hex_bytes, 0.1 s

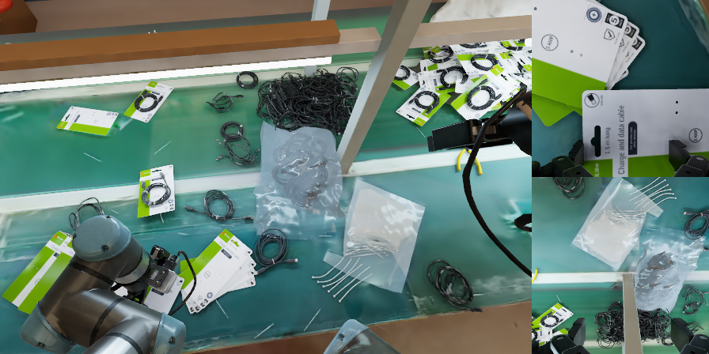R 287 343 264, -8 88 47, -99 -3 -12, 87. L -275 749 127, -4 100 -8, -36 -9 -93, 88. Camera 754, 0 86 51, 100 0 0

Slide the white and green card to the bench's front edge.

80080080080080080000580B834807800800800000
